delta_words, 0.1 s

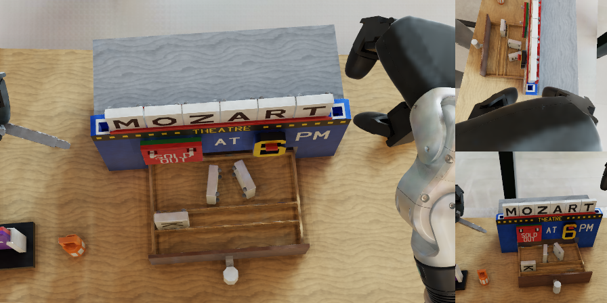R 125 618 255, -53 85 4, -11 -12 99, 33, tips -27 58 126, -27 98 123, -58 39 54. L -229 673 242, 19 94 28, 32 -32 89, 4, tips 11 77 121, 10 82 120, 46 35 50. Camera 880, 0 95 31, 100 0 0

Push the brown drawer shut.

R left 3 down 2 near 19 tipaway 12 ccw 3 tipright 18 open 7t500501500i500500500 L right 19 up 35 near 5 tipaway 11 cw 13 tipleft 14 close 4i500500500
